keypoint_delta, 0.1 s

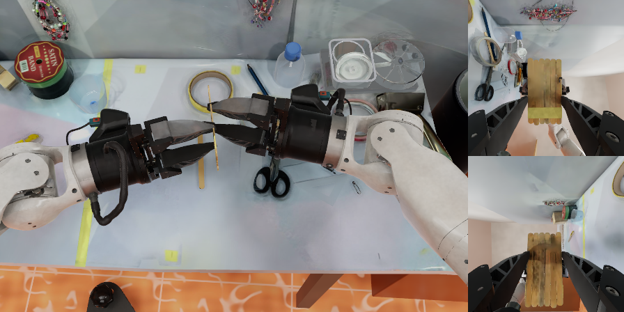R -23 626 341, -97 0 23, 0 100 0, 57. L -39 626 311, 96 -2 29, -2 -100 -1, 57. Camera 814, 0 91 42, 100 0 0

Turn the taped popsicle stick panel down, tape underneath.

R500500500500507500500493500 L500500500500475500500525500
